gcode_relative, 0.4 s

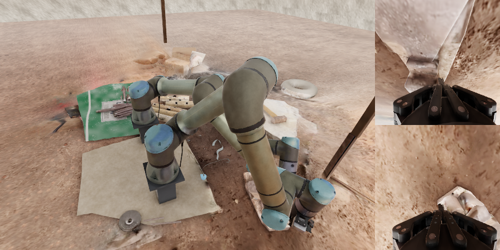R 470 -597 -123, 10 11 -99, -58 81 4, 0. L 494 -528 -119, -26 -51 -82, 92 -39 -5, 0. Camera -105 -828 732, 29 74 -60, 93 -36 0

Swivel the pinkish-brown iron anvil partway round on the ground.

T1 G91 G1 X-7.1 Y3.0 Z3.9 A0.1 B-0.3 C-1.4 S0.0
T2 G91 G1 X-6.1 Y2.5 Z3.3 A0.7 B-0.3 C-1.3 S0.2
